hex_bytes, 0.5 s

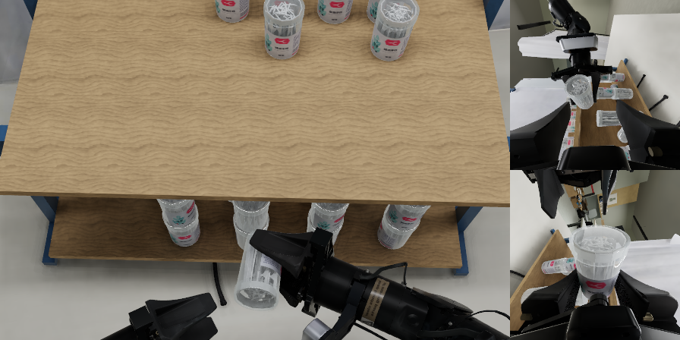R 10 726 258, -89 10 44, 1 -97 23, 47. L -60 738 182, 88 10 47, -4 99 -14, 64. Camera 989, 0 89 46, 100 0 0

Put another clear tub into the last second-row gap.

6E9AA678775E5EAC08F7A71A8099AD94E658415586
